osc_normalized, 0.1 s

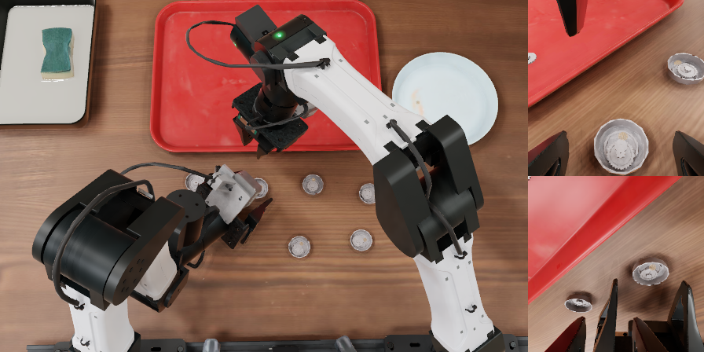R 326 41 85, -22 28 -94, -73 -68 -3, 29. L 271 47 23, 63 -64 -44, -72 -69 -1, 65. Camera 17 29 913, 30 0 -95, -2 -100 0

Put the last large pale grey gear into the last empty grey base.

[0.086, 0.038, -0.006, -0.051, -0.032, 0.014, 0.38, 0.000, -0.001, 0.003, 0.000, 0.000, 0.000, -0.36]
